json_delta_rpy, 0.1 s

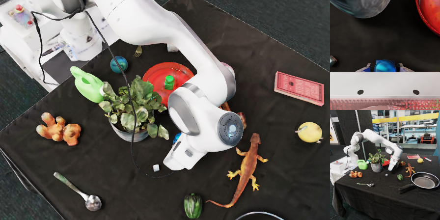R 646 -107 29, -40 -5 -91, -14 99 1, 32. Camera 784 -331 758, -30 33 -89, 75 67 0

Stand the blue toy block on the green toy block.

{"arm": {"position": {"x": 0.1, "y": 0.5, "z": 0.2}, "grip": 0.00}}
